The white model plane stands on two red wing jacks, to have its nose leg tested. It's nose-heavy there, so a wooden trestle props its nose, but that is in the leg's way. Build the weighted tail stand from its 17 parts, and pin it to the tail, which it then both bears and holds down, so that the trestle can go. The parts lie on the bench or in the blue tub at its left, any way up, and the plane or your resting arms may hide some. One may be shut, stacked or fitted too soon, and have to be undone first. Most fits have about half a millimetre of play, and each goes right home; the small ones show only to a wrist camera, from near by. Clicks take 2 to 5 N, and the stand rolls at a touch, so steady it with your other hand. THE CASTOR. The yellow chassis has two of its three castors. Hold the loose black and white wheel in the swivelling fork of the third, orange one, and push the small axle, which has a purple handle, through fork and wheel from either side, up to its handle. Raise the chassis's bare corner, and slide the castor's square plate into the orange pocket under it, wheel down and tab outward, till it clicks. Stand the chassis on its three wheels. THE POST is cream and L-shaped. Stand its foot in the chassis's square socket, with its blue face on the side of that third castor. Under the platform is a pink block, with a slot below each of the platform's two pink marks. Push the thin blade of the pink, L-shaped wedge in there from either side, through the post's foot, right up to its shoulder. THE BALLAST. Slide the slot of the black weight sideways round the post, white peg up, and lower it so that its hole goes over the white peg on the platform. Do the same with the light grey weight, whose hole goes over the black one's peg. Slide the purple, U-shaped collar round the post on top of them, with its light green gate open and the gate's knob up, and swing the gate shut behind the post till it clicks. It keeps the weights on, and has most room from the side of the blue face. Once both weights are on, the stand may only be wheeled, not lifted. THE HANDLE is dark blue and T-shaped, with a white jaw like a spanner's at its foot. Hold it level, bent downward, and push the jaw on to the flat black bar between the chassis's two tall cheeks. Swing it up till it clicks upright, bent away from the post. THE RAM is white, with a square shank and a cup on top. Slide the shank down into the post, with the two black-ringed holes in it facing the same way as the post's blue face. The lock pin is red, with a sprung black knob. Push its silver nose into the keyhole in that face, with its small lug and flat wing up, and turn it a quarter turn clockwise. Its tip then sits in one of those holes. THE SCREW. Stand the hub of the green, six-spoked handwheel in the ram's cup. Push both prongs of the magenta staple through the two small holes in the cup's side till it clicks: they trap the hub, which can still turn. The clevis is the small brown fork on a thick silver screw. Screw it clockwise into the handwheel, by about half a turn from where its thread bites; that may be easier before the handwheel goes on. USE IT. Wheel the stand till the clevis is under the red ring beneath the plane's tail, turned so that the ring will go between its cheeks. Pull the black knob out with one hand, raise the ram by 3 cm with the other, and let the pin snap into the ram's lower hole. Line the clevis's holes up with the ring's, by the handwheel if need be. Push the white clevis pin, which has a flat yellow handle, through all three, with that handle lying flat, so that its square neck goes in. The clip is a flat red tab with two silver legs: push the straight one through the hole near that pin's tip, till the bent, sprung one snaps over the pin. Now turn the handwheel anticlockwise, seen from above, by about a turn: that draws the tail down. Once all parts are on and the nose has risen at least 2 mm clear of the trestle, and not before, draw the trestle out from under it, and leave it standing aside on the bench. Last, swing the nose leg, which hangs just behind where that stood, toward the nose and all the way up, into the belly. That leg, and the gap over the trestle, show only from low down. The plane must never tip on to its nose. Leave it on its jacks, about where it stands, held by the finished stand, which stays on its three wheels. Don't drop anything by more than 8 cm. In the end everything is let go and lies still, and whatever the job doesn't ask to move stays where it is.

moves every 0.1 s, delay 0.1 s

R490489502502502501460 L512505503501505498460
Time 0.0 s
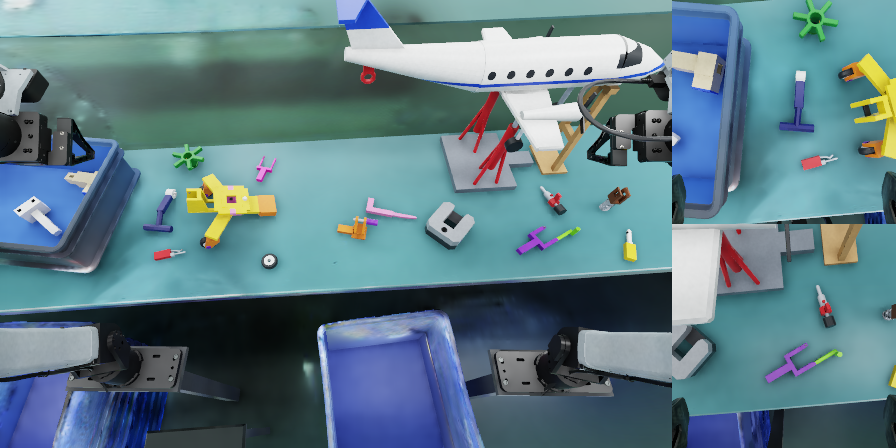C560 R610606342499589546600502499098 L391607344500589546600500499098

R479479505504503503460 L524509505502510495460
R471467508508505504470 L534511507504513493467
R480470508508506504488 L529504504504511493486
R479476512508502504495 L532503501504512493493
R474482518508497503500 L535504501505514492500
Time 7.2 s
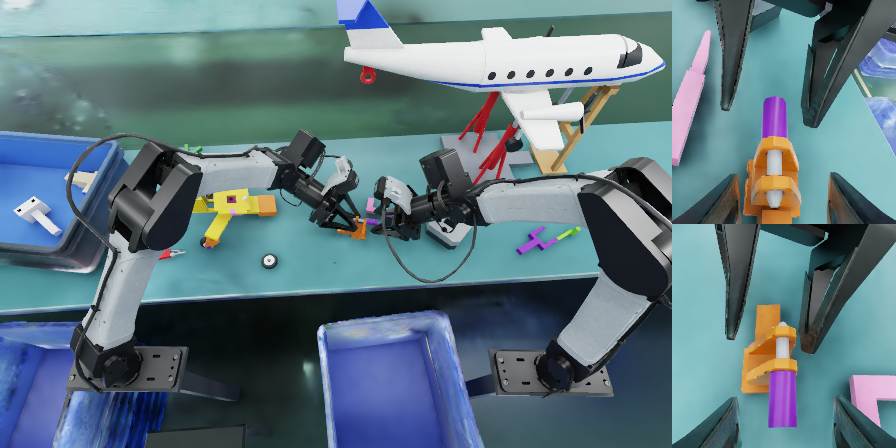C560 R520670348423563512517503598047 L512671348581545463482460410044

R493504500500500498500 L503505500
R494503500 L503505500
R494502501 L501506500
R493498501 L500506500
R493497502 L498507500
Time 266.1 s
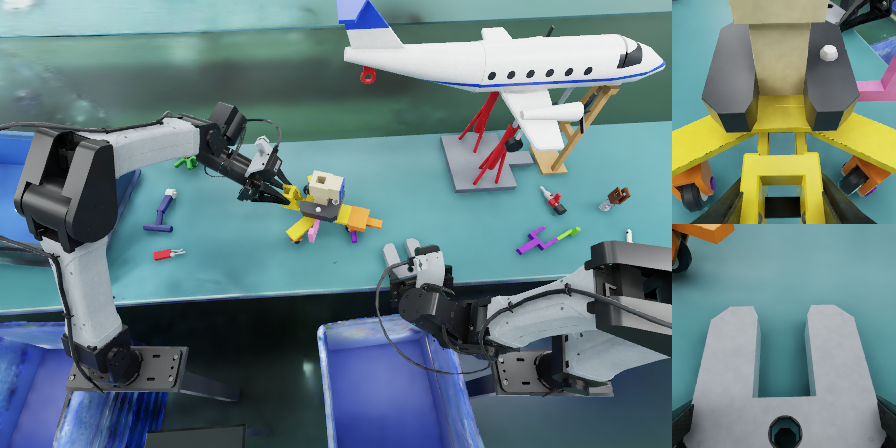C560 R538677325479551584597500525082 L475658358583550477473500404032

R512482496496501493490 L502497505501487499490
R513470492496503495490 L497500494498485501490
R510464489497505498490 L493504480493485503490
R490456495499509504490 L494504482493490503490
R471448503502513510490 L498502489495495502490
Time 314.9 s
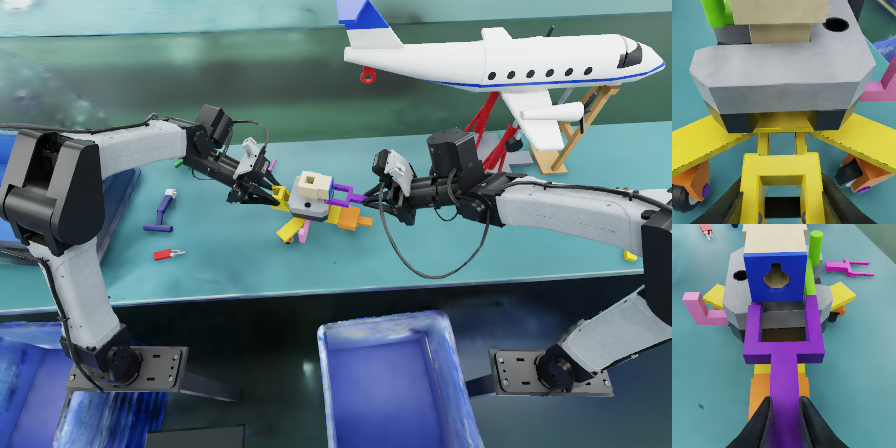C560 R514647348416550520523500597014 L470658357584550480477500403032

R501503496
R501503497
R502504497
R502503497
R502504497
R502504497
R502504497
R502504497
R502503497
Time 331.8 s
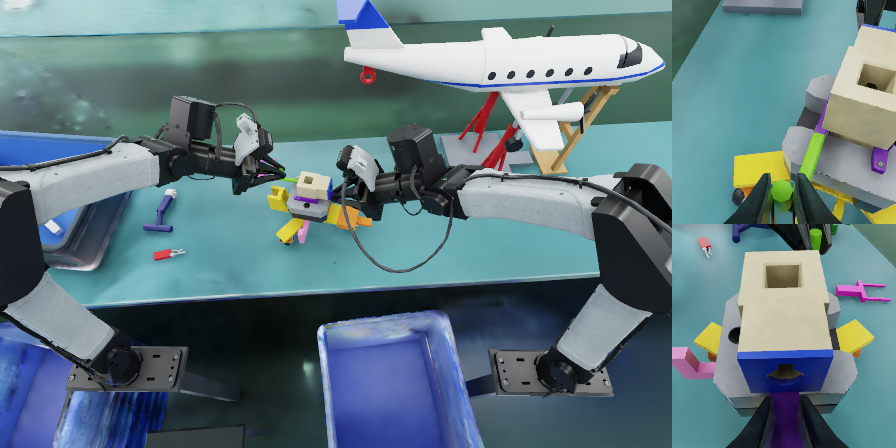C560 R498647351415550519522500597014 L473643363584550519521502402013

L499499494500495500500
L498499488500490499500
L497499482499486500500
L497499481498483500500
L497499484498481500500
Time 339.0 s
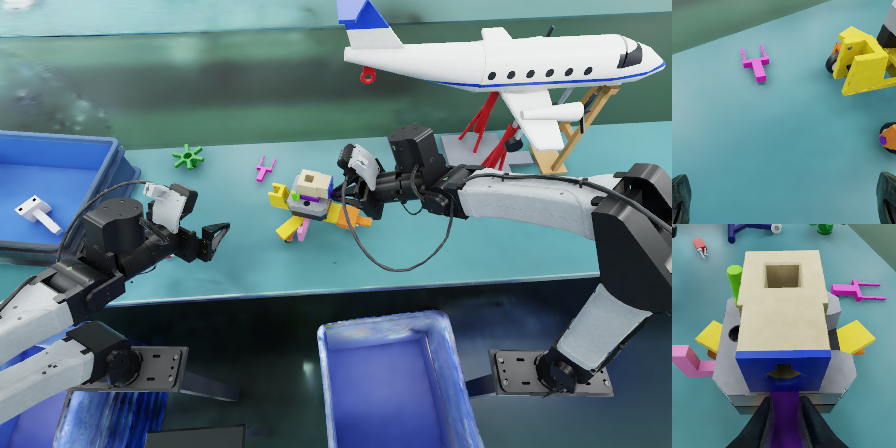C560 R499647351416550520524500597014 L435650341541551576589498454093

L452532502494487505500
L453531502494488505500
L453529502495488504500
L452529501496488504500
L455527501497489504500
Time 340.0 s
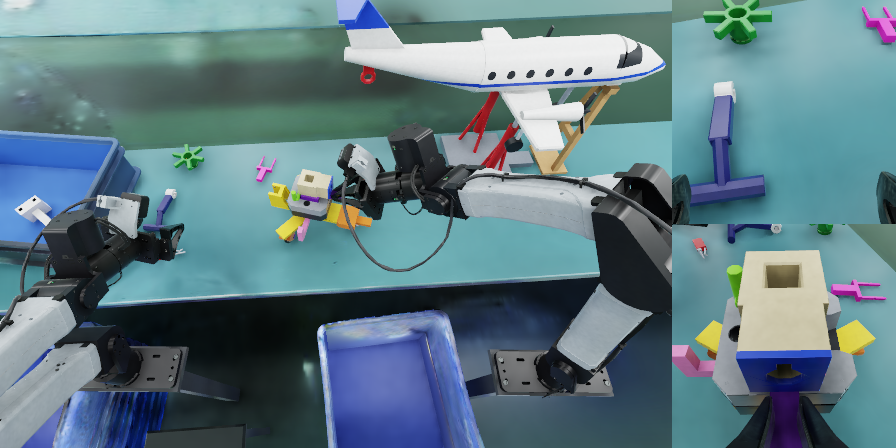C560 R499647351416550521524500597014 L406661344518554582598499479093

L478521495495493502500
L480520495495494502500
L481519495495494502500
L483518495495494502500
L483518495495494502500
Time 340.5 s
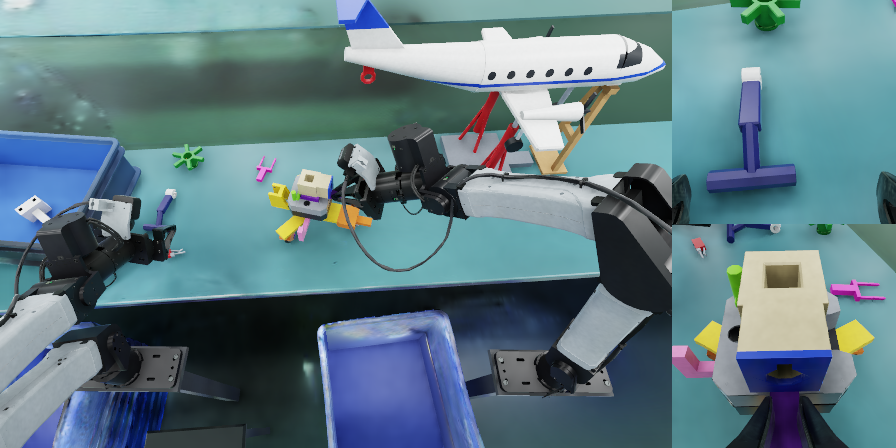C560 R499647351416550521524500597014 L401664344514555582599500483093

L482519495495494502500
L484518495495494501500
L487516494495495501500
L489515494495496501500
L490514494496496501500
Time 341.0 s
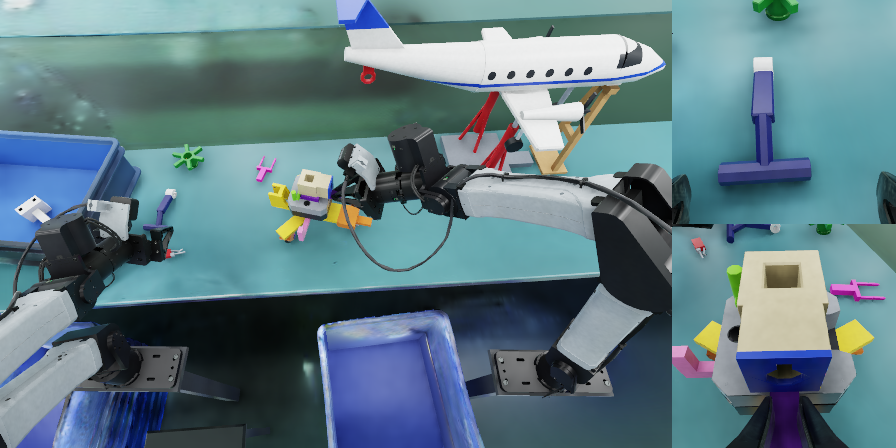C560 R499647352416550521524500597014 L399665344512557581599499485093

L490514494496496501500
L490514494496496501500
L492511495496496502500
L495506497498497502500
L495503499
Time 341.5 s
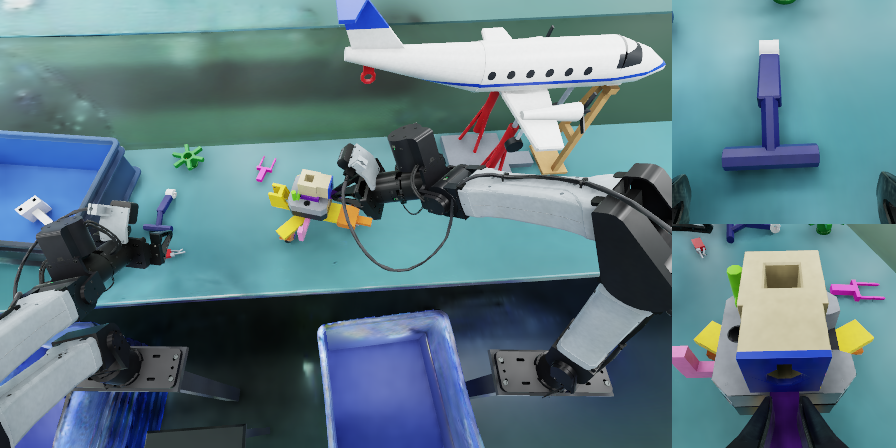C560 R499647352416550521524500597014 L398668343511559580599499487093

L496503499
L497501500
hold
hold
hold
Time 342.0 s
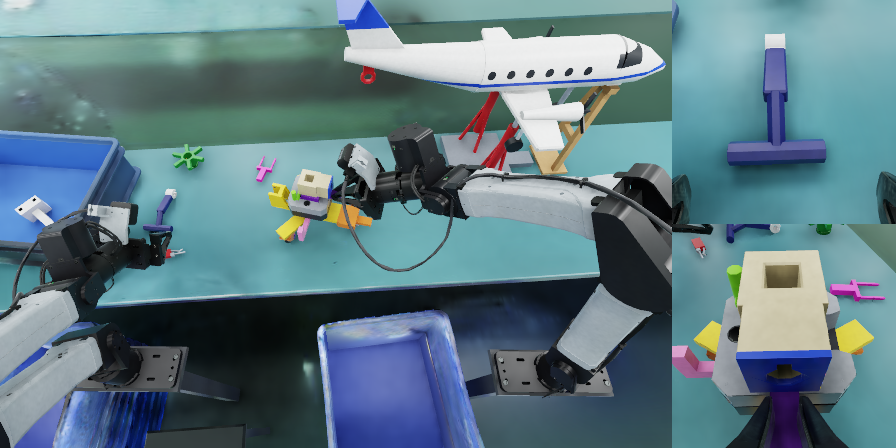C560 R499647352416550521524500597014 L397669342509560580599500489093

hold
hold
L500502508502500500500
L499504516505500500500
L500507511
L502516505497500498500
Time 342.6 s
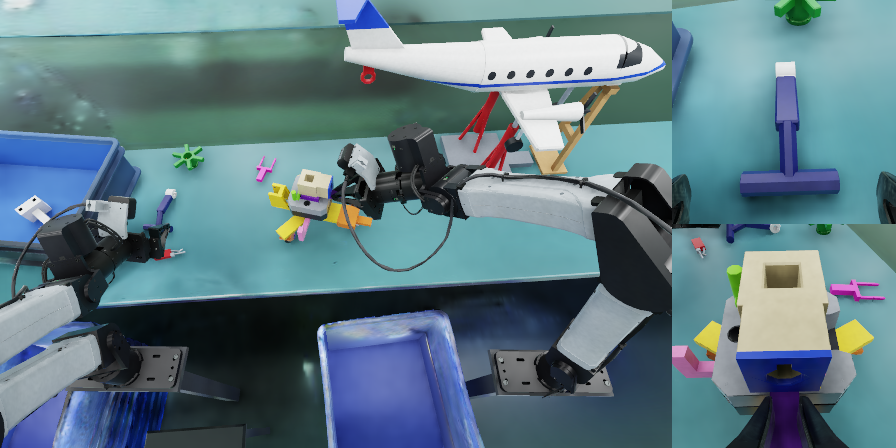C560 R499647352416550521524500597014 L395668347508555583599503489093

L503512507
L504511507498500498500
L504510505497500498500
L504507506
L504506507
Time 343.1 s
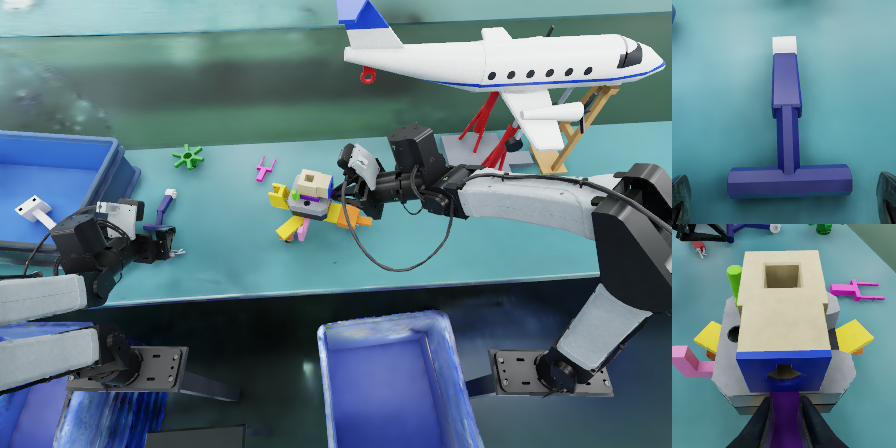C560 R499647352416550521524500597014 L396674348508558581599502489093

L503505508499500498500
L503504506
L503501507
L503499509501500498500
L502499508
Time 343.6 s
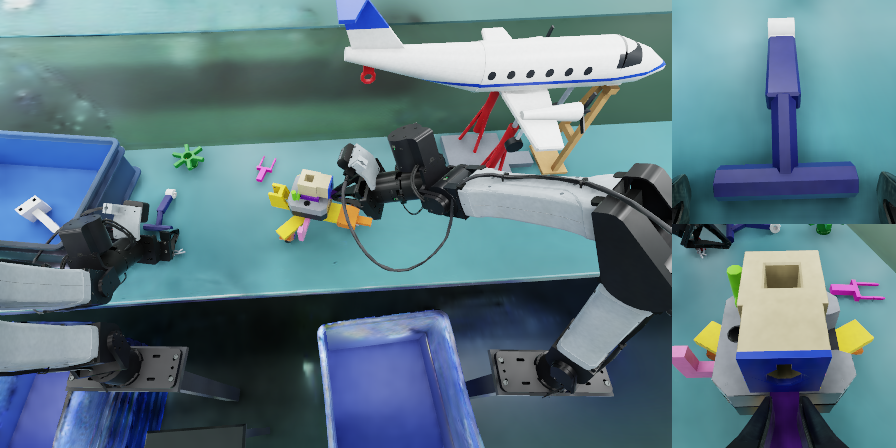C560 R499647352416550521524500597014 L396677349508560580599501489093

L502498507
L502498506
L502498506
L502498506
L502498506500500500479
L502498504500500500479
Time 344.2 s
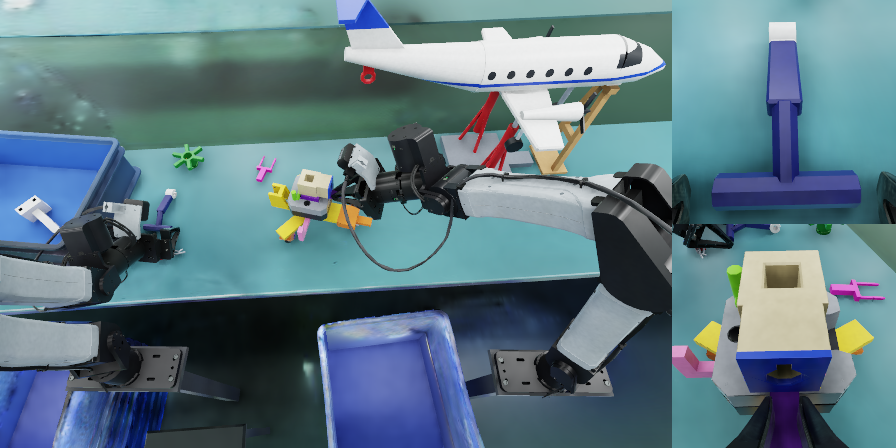C560 R499647352416550521524500597014 L396677350509559580599500489088

L501498503500500500489
L499498502
L500498502
L500498502
L500498501500500500480
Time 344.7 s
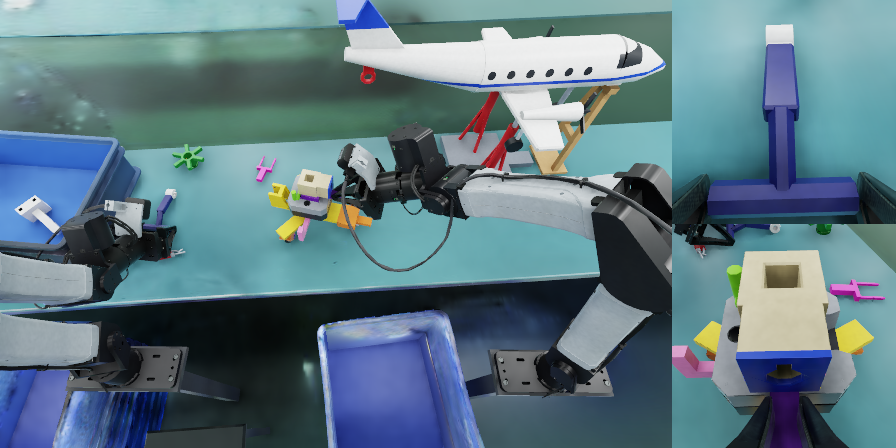C560 R499647352416550521524500597014 L397677351509560580599500489072

L500499501500500499480
L500498501501500499489
L500498500501500500490
L500499500501500500490
hold
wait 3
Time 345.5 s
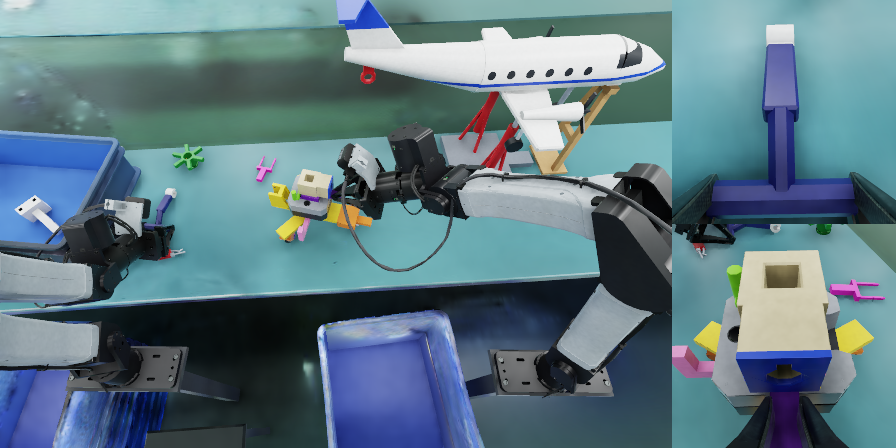C560 R499647352416550521524500597014 L397677351508560580599500489063

hold
hold
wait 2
R500500501500494500490 L502493493495500499490
R499501501500489500490 L504486488491500498490
R496501501500485501490 L510469492496502498490
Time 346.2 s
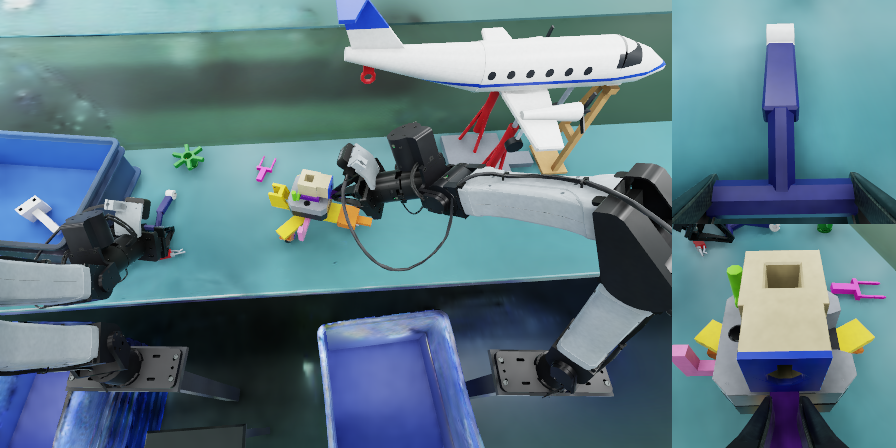C560 R499647352416551520523500597014 L397677349509563577599499489063

R496502501500483502490 L516461498500504499490
R496502499500485502490 L515461505504504499490
R496502499500487502490 L516458504506504499490
R496501500500487502490 L519461497503505499490
R495501501500487503490 L522457494504507499490
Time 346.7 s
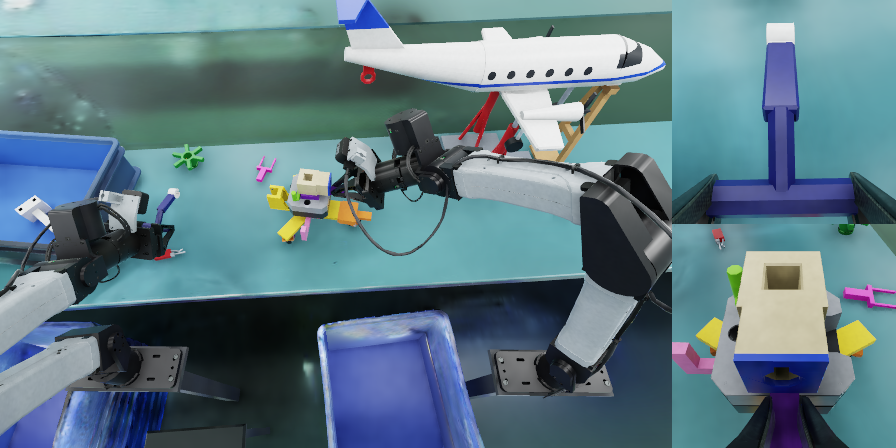C560 R498647354415552509510500599014 L403666344515567573599496484063

R496501500500490503490 L514464501505504499490
R498501499500493503490 L515470503504510502490
R498501497499494503490 L519478500500516505490
R498501497499495502490 L521481501499522507490
R498501497499496502490 L523484503498526507490
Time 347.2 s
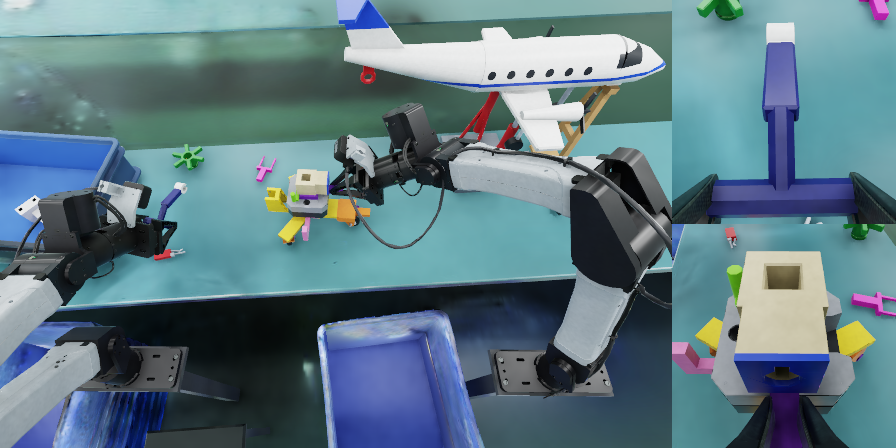C560 R497647355414552503504499600014 L409657342521567571596497474063

R499501498499496502490 L522491504497528507490
R499501498499497502490 L522496504497529506490
R499500498499497502490 L521499503498530504490
R499500498 L521497504499531503490
L522497504499532501490
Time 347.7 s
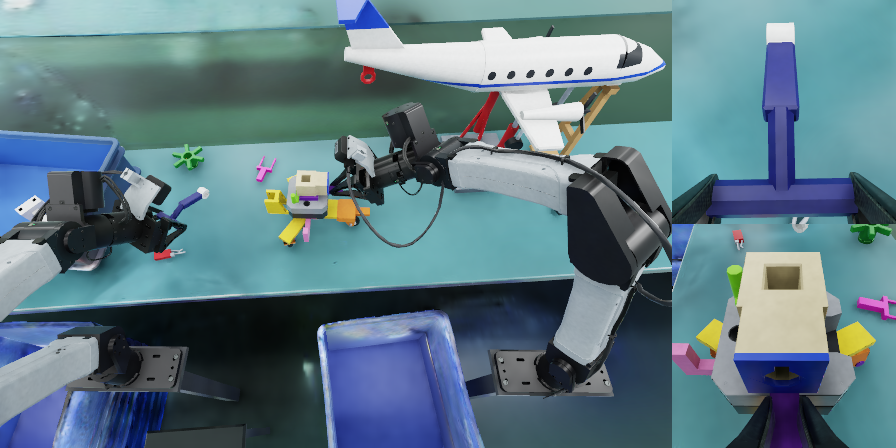C560 R497647354413550500500500600014 L415658343535576555584500446063

L521497505500532499490
L520497506501531497490
L520497505502531495490
L520496506503531493490
L520495507504531491490
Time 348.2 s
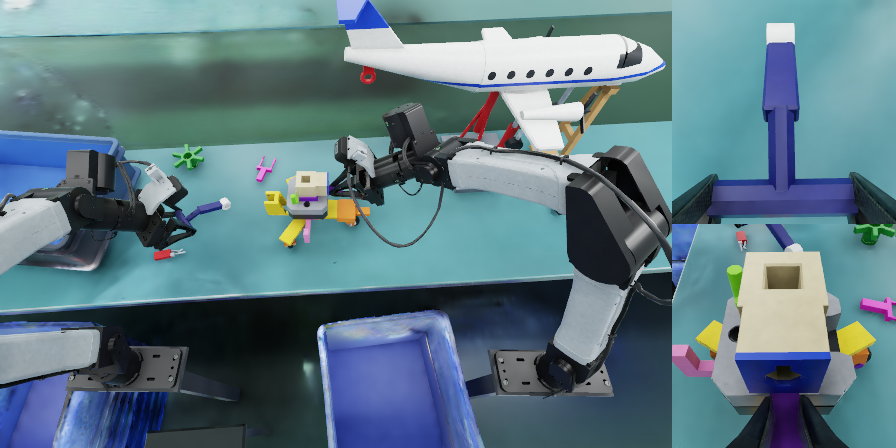C560 R497647354413550499499500600014 L421661344551579534561495421063

L520495508505530489490
L519495509507529487490
L519495510508528484490
L518495511509527482490
L517495512510525480490
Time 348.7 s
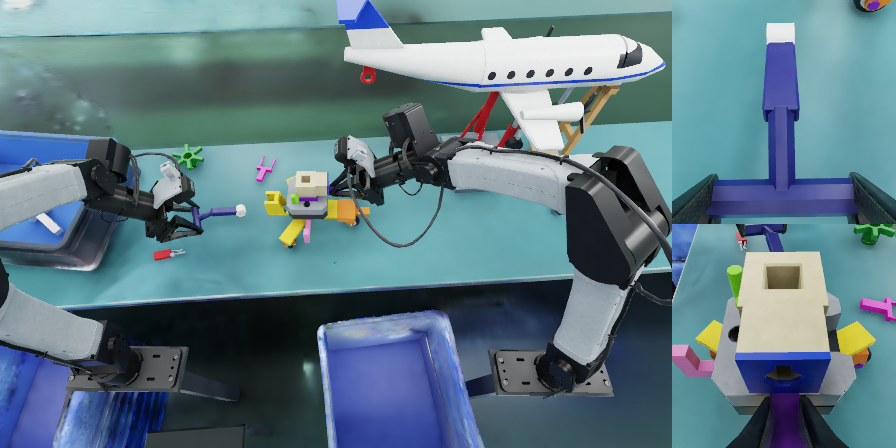C560 R497647354413550499499500600014 L426664347567573514531490405063

L516495514512523478490
L514495516512518477490
L512495517511514478490
L510494515509510480490
L511492512508507484490
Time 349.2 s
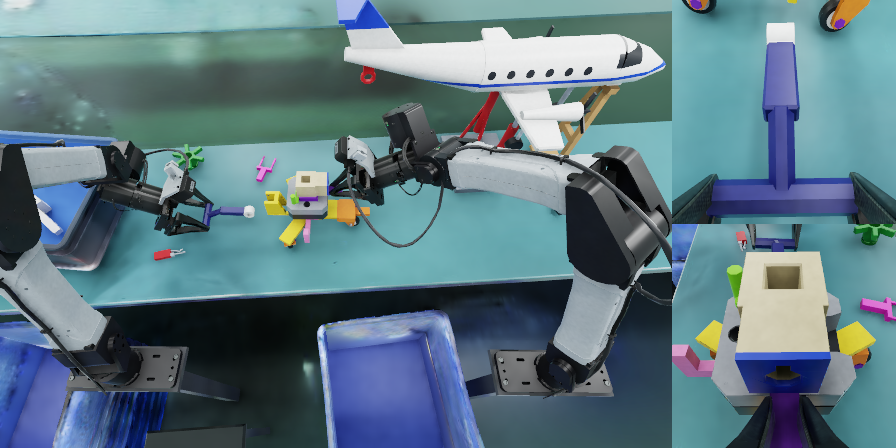C560 R497647354413550499499500600014 L430667351582558500506492401063

L512492509507505487490
L512492507506503489490
L512494507504503490490
L513495506503503490490
L514495505503503491490
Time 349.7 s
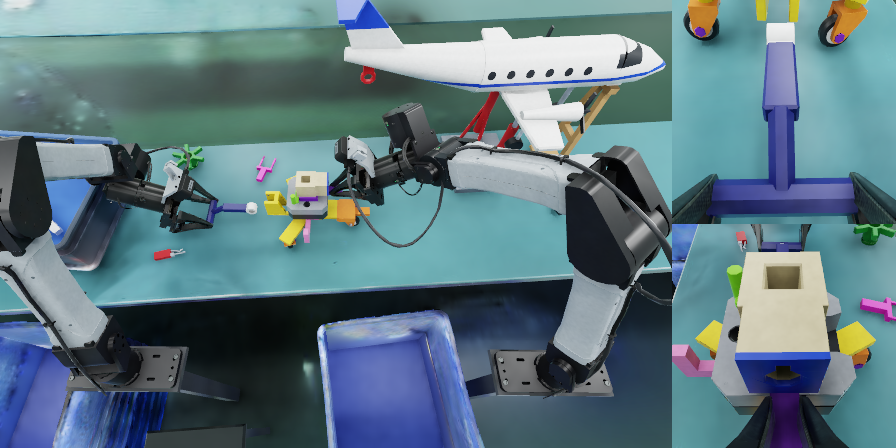C560 R497647354413550499499500600014 L432668353586550499501496400063

L511494505503502492490
L508493504502501493490
L507494504501501494490
L506494504501501494490
L506494504501501494490
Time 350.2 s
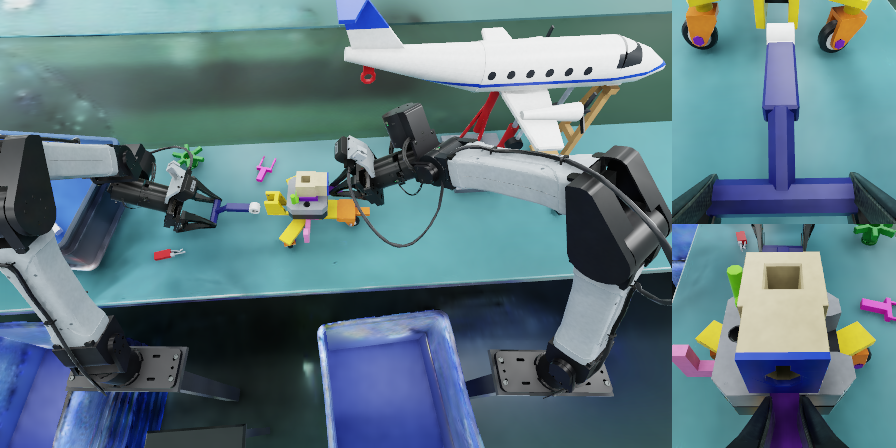C560 R497647354413550499499500600014 L433668354588548498499498400063

L505495502501500495490
L504496501501500497490
L502498500
hold
hold
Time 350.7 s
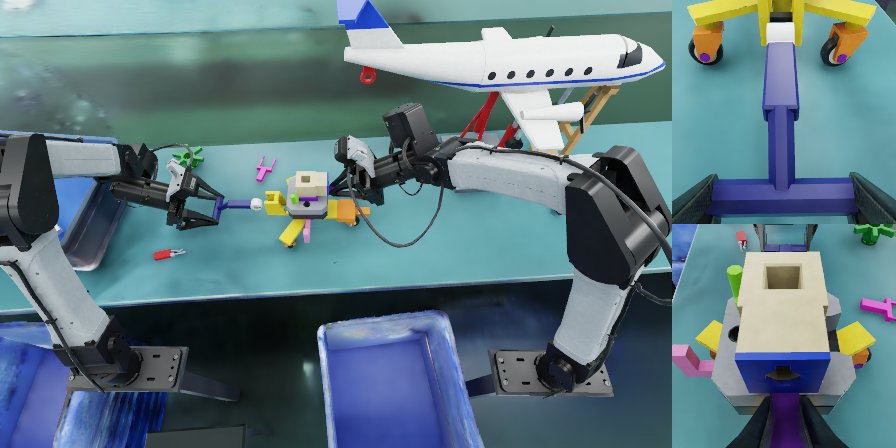C560 R497647354413550499499500600014 L435666355590544499499499400063

hold
hold
L501501500
L503501500500501500490
L505501500
L505501500
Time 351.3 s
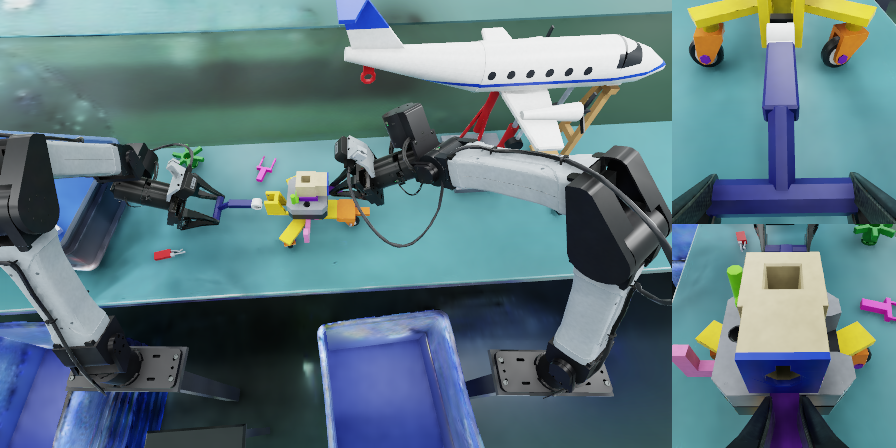C560 R497647354413550499499500600014 L435666355590544498498500400063

L504501501
L503501501
L503501500
L504501499
L503500499
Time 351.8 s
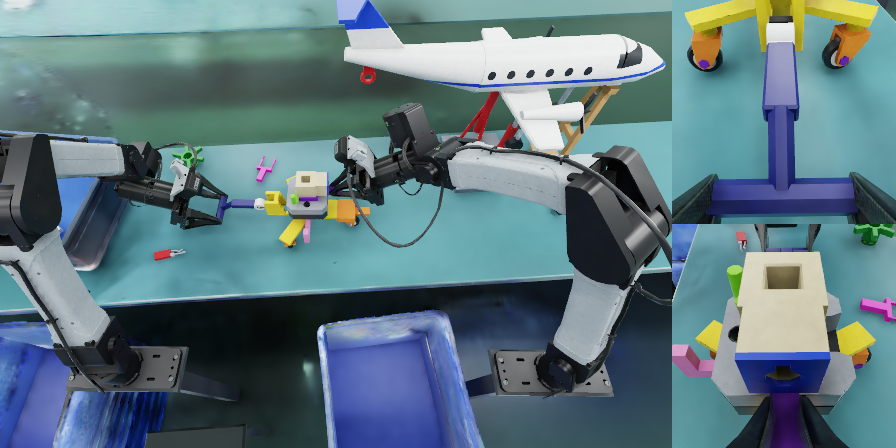C560 R497647354413550499499500600014 L437666355590544498497502400063

L501500498497500500490
L500500498
hold
hold
hold
hold
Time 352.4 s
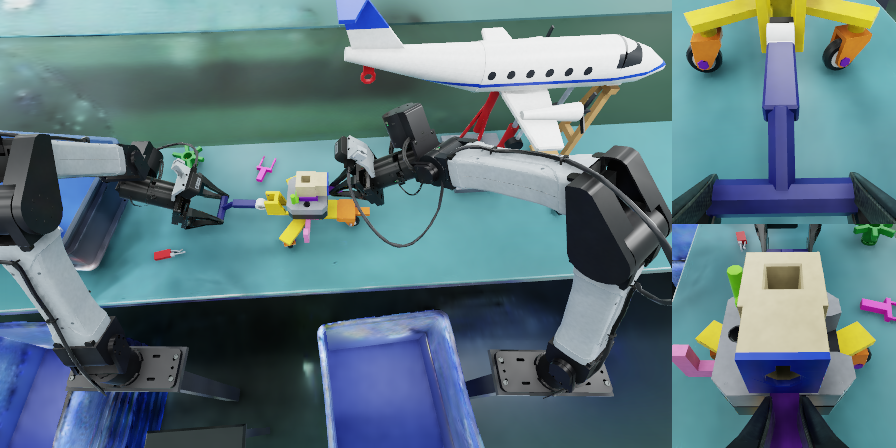C560 R497647354413550499499500600014 L437667355590544498497501400063

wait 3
L501501499
hold
L502501498
L502501498
L502501498
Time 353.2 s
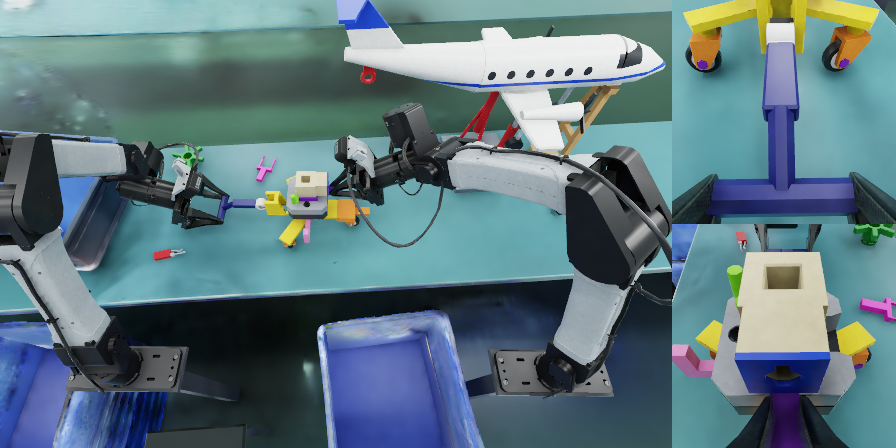C560 R497647354413550499499500600014 L438666355590544497497500400063

L502501497
L503501497
L503501497
L504500497
L504500496
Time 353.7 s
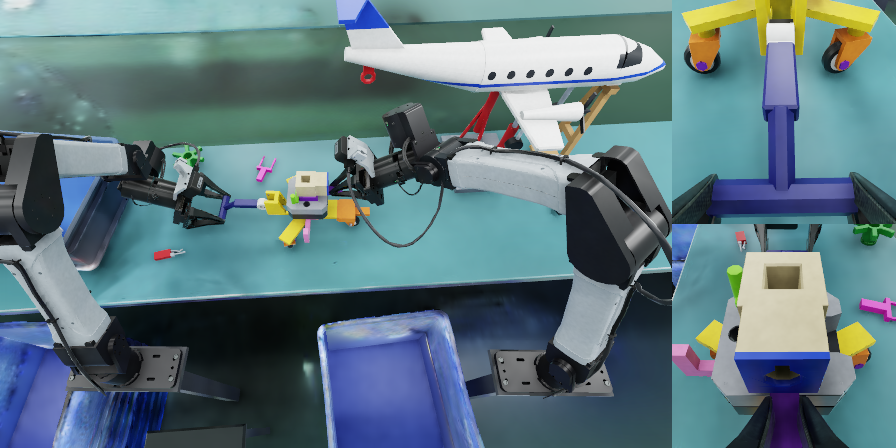C560 R497647354413550500500500600014 L438667355590544497497500400063

L504500495
L503500495
L503500495
L503500495
L502500495
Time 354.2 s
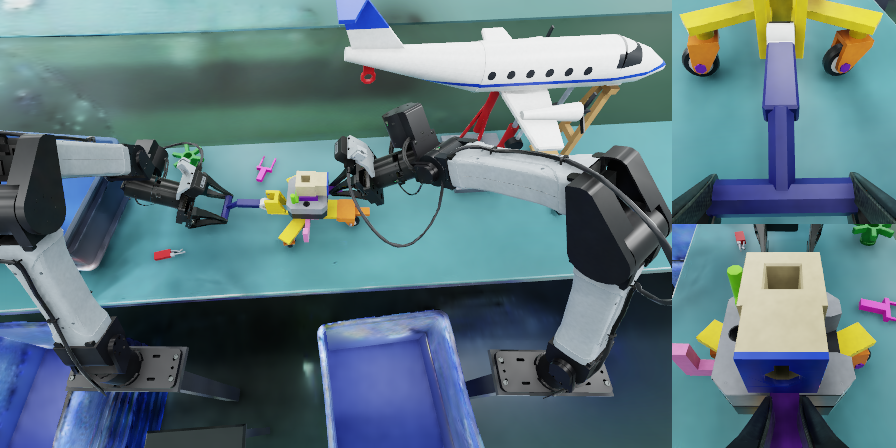C560 R497647354413550500500500600014 L440667356590544497497499400063

L501499495
L500499495
L500499495
L500498496
L500497497
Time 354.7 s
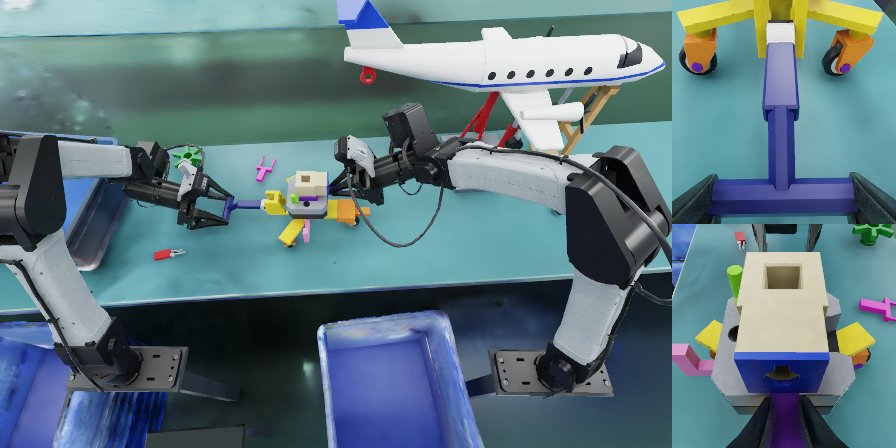C560 R497647354413550500500500600014 L440667355590544497497498400063

L500497498
L500497499
hold
hold
hold
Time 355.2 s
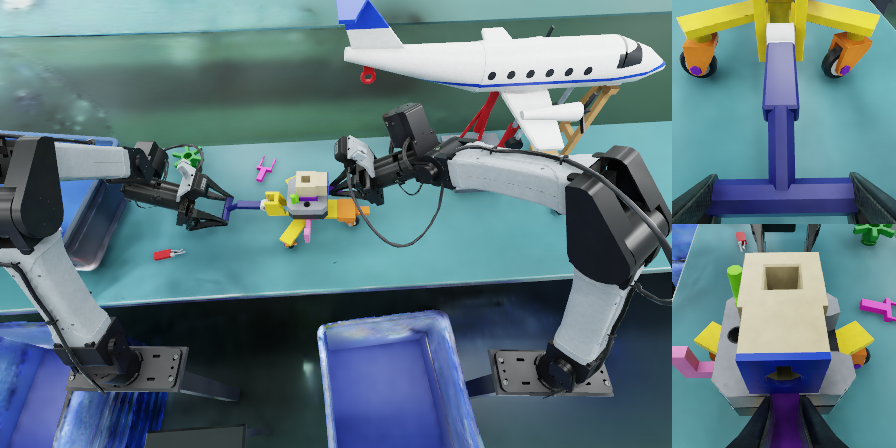C560 R497647354413550500500500600014 L440667354590544497497499400063

hold
L500501500500499500490
L501501499
L502500499
L502500499
L503500499
L503500499
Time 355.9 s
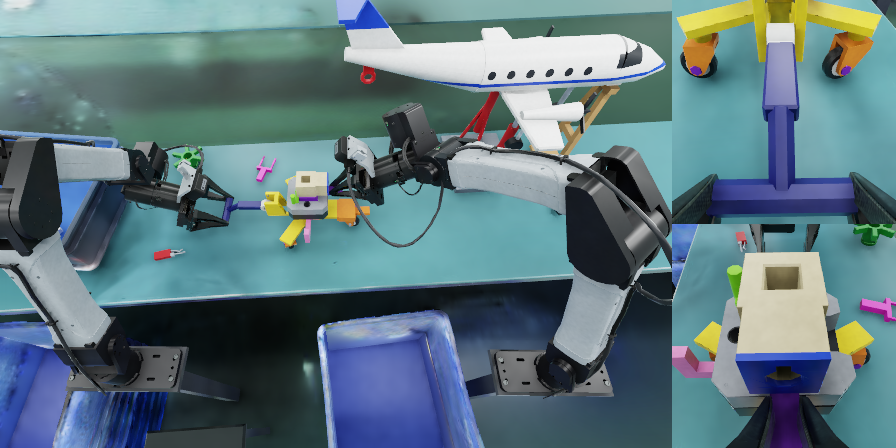C560 R497647354413550500499500600014 L440667354590544498498499400063

L504500499
L504501500
L505501500
L505500499
R499500499 L505500499
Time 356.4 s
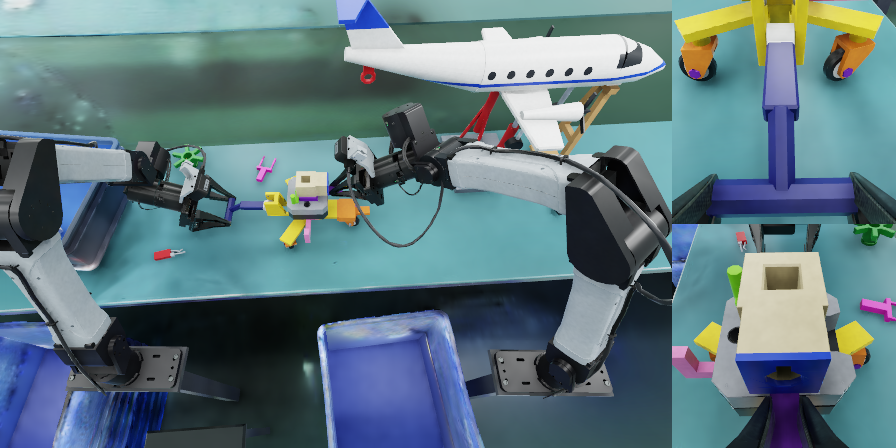C560 R497647354413550499499500600014 L442667354590544498498500400063

R498500498 L505500499
R498499498 L505500499
L505500499
R499499500 L506500499
R498498500501500501490 L506500499
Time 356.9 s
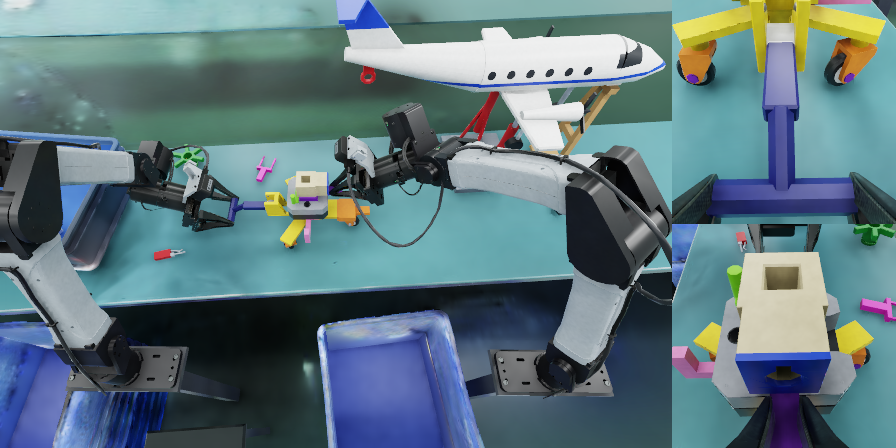C560 R497647354413550499500500600014 L443667354590544498498500400063

R498498500 L504499499
R498498499 L503499499
R498498499 L503499500
R498498499 L502500500
R498498499 L502500500
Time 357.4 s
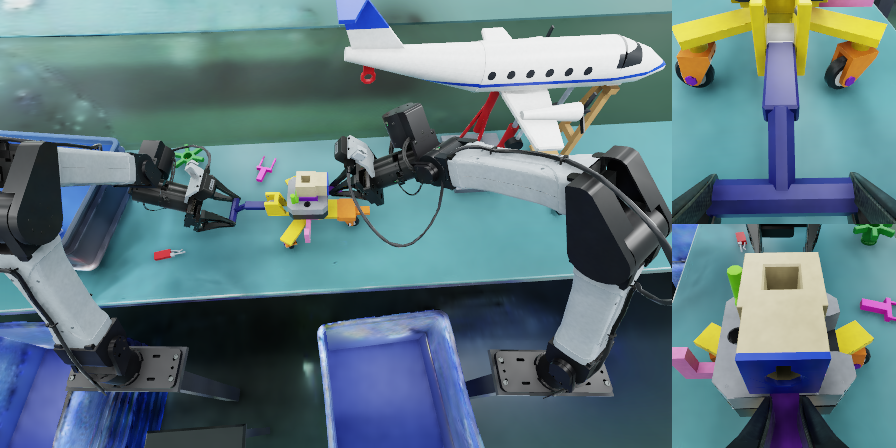C560 R497647354413550500500500600014 L444667354590544498499499400063

R498498499 L503500500
R498498499 L503500500
R498498499 L502500499
R498498498 L502500498
R498498498 L502500498
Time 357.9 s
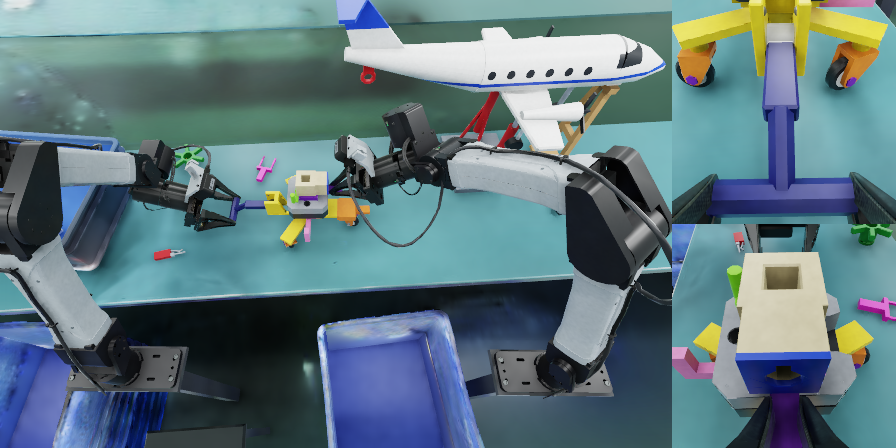C560 R497647354413550500500500600014 L444667354590544499499499400063

R498498498 L502500498
R498498498 L502500498
R498498498 L502500498
R499498498 L502500498
R499498498 L502500498
R499498498 L500500499500500499509
R499498498 L498500500
R499498499 L499496500500499505500
R499498499 L499492500500500510500
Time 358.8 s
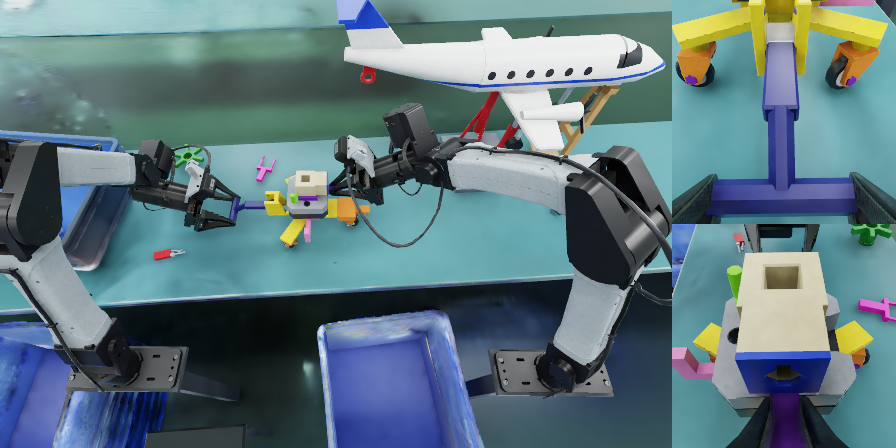C560 R497647354413549500500500600014 L444667354590544499499499400064

R499498499 L498487500501500516500
R499498499 L498484502501500519500
R500498501 L500481505502500521500
R501498502 L501479506502500523500
R501498502 L503477506502500519500
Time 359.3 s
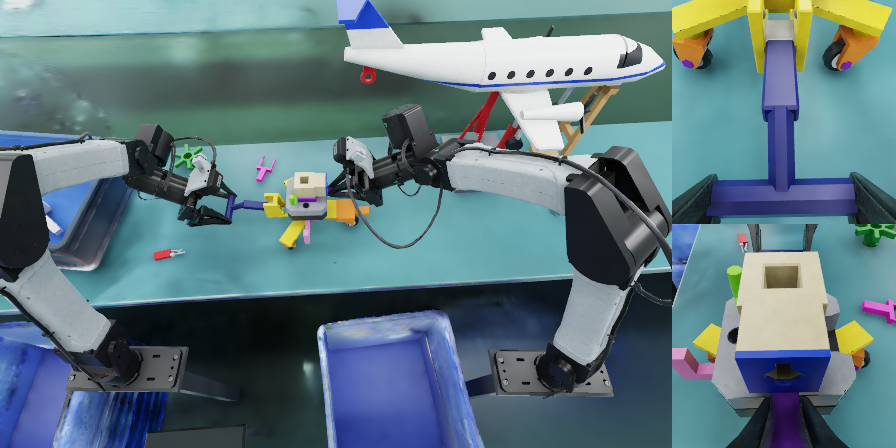C560 R497647354413549499499500600014 L443662353576565498499498400064

R501498502 L504476506502499515500
R501498502 L507474506502499510500
R501498502 L509471506501499507500
R501498502 L513469506501499505500
R501498502 L516468505502499504500
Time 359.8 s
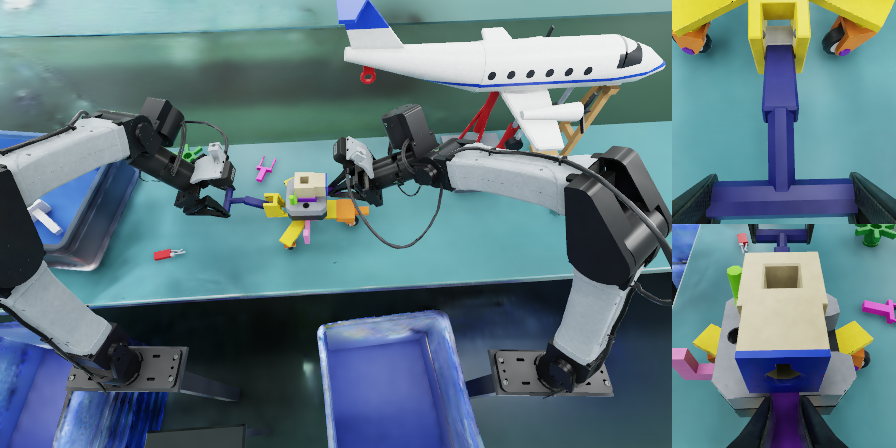C560 R497647354413549499499500600014 L444655353558581498499499400064

R501498502 L519468505502499503500
R500498502 L521469504501499502500
R500498501 L521474504500499503500
R501498501 L519478505499498503500
R501498502 L518483506499498505500
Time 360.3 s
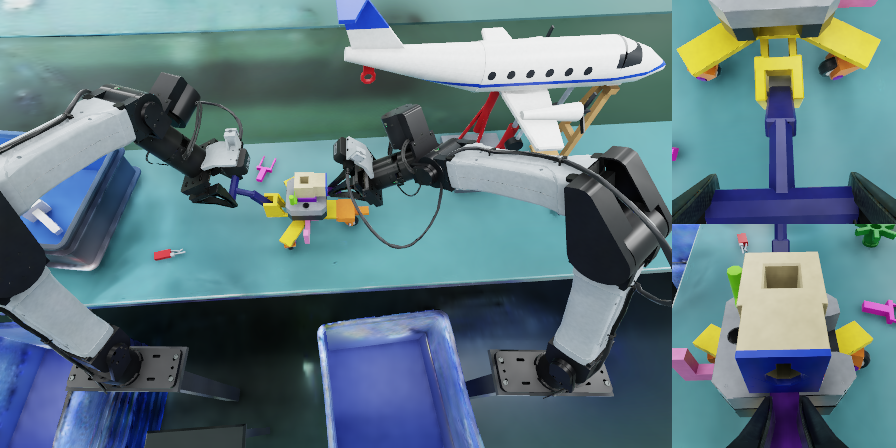C560 R496647353413549499499500600014 L451645352550587500498501400064

R501498503 L519485508499498506500
R502499503 L517489509500498511500
R502499503 L515491509500498513500
R502499503 L510494510500498511500
R501499502 L508496510501498510500
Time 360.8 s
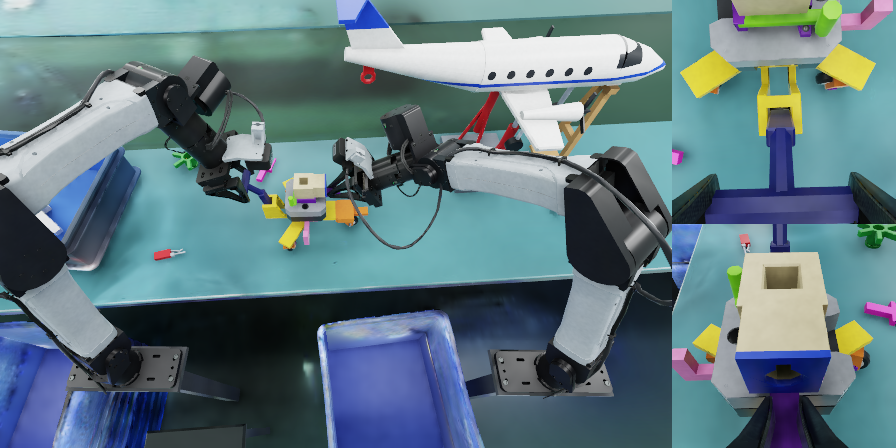C560 R496647353413549499499500600014 L458640352536593499499500400064

R500499502 L506496510501498509500
L507496510501498510500
L505497510501499507500
L505497510501499507500
L505497510501499508500
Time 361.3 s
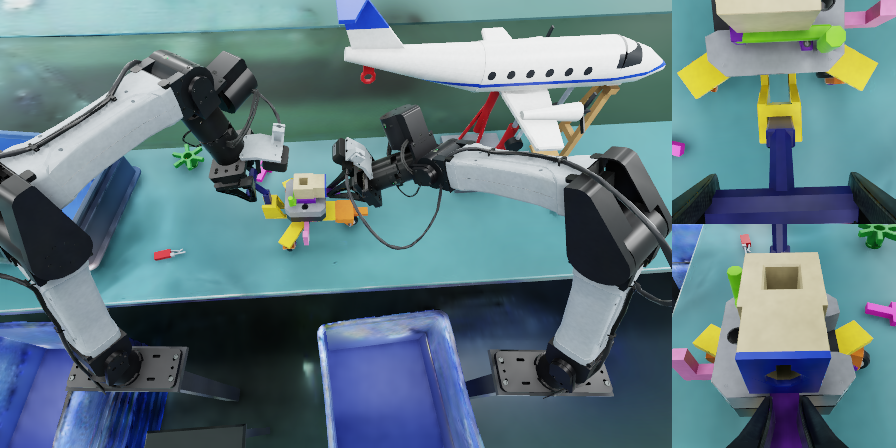C560 R496647353413549499498500600014 L461639352523597499499499400064

L505497510501498507500
L505497510501498503500
L504497509
L504497509
L504497508
